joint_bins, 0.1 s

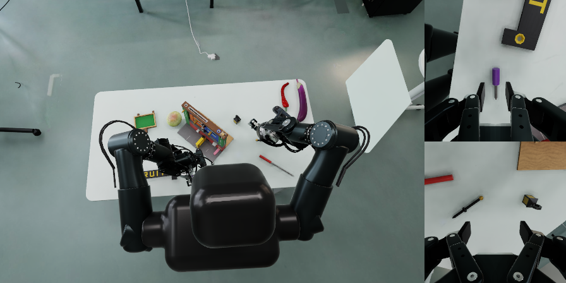R joints 119 -25 -58 100 31 -9 -20, 391 -219 154, 33 1 -94, 66 71 24, 75. L joints -102 7 44 -106 66 -28 12, 234 124 65, 0 -1 -100, 96 27 -1, 33. Camera 9 17 1214, 31 -1 -95, -7 -100 -1

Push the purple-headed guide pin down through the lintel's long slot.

128 128 128 128 128 128 128 220 133 129 125 130 131 125 131 99
